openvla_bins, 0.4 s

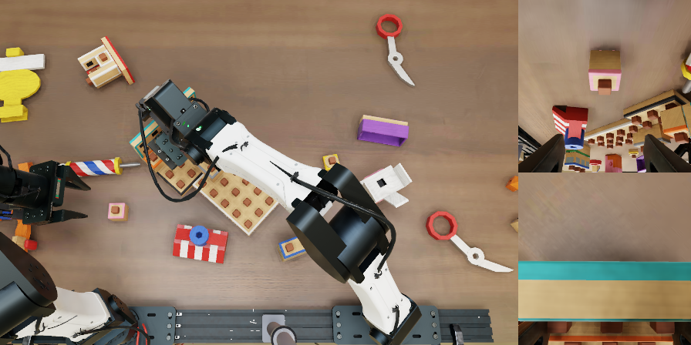R -165 -76 880, -39 -9 92, 67 -71 22, 77. L -325 54 804, 51 24 83, -2 -96 29, 51. Camera 896, 1 -29 -96

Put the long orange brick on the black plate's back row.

130 128 114 127 134 132 164 128 128 128 128 128 128 138
